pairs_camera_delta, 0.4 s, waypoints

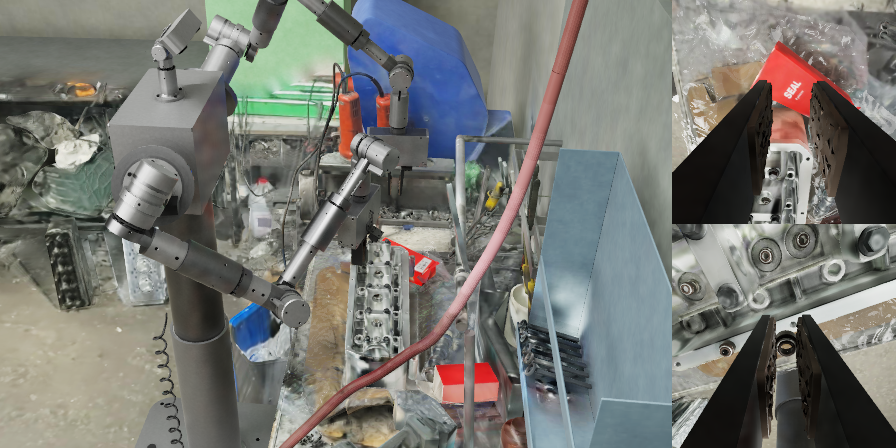R 52 78 1834, 0 83 56, -40 52 -76, 10. L 149 -90 1996, 0 83 56, 100 3 -5, 19. Camera 1301, 0 -83 -56

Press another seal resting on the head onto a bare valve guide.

R: position x=+17 y=+16 z=-29 rotation rx=-0.5 ry=+20.4 rz=+13.9 grip=-5 | L: position x=+0 y=+0 z=+0 rotation rx=+0.0 ry=+0.0 rz=+0.0 grip=-1
